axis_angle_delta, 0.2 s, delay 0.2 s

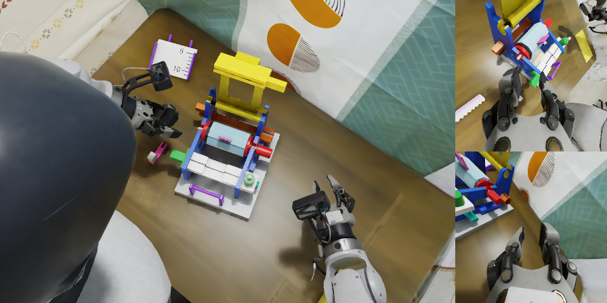R 454 -232 151, 73 64 -23, 66 -59 47, 31. L 374 116 161, 37 -67 -64, -57 -71 41, 32. Camera 113 -203 1105, 28 19 -94, 55 -83 0

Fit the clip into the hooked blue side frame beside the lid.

right position: 0.0 0.0 0.0; rotation: -0.17 0.23 -0.96 0.1
left position: -1.5 1.6 -2.3; rotation: 0.60 -0.14 -0.79 17.9; gripper: 3.3
